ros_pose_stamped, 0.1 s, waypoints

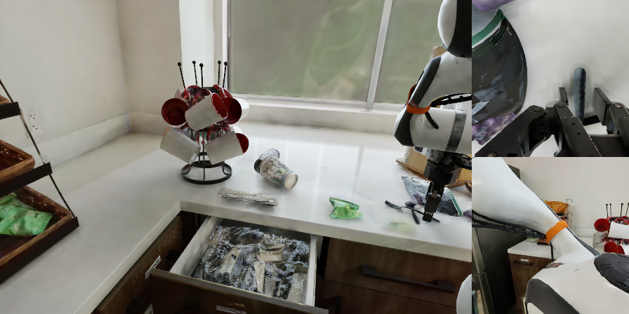R 261 -525 14, 0 0 -100, -22 98 0, 33. Camera 83 363 467, 70 -61 -37, -65 -76 1
pose: {position: {x: 0.2610, y: -0.5247, z: 0.0139}, orientation: {x: -0.109, y: 0.994, z: -0.002, w: 0.001}}
gripper: {position: 0.0326}

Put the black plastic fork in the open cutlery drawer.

pose: {position: {x: 0.2611, y: -0.5247, z: 0.0138}, orientation: {x: -0.109, y: 0.994, z: -0.002, w: 0.002}}
gripper: {position: 0.0322}
